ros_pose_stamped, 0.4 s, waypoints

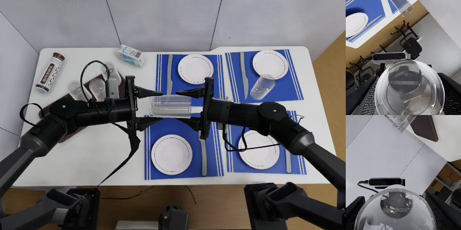R 244 -29 296, 31 91 -29, -76 6 -65, 62. L 239 36 304, 24 -91 -35, 78 -4 62, 59. Camera -1 1 863, 36 -1 -93, -2 -100 0
right_pose: {position: {x: 0.2436, y: -0.0286, z: 0.2957}, orientation: {x: -0.670, y: 0.441, z: 0.148, w: 0.579}}
right_gripper: {position: 0.0621}
left_pose: {position: {x: 0.2394, y: 0.0357, z: 0.3044}, orientation: {x: 0.701, y: 0.429, z: -0.164, w: 0.546}}
left_gripper: {position: 0.0593}

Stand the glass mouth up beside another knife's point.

right_pose: {position: {x: 0.2423, y: -0.0246, z: 0.2934}, orientation: {x: -0.673, y: 0.435, z: 0.157, w: 0.576}}
right_gripper: {position: 0.0211}
left_pose: {position: {x: 0.2394, y: 0.0357, z: 0.3045}, orientation: {x: 0.697, y: 0.428, z: -0.169, w: 0.550}}
left_gripper: {position: 0.0256}
